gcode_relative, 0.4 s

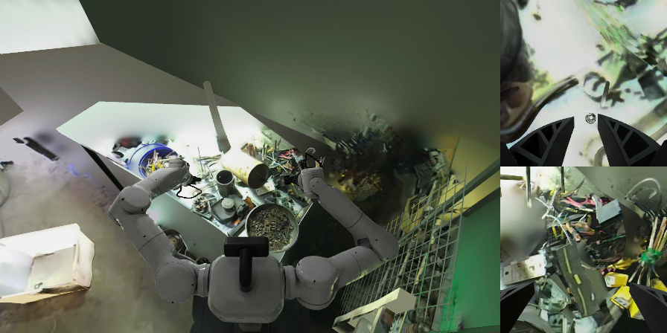R 468 -215 223, 59 6 -81, 14 -99 3, 89. L 546 320 43, 34 1 -94, 0 -100 -1, 32. Camera -177 -29 1273, 56 3 -83, 2 -100 -2

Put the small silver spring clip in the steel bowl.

T1 G91 G1 X0.0 Y0.0 Z0.0 A0.0 B0.0 C0.0 S89.2
T2 G91 G1 X0.6 Y-0.3 Z-5.6 A0.0 B0.0 C0.0 S31.1
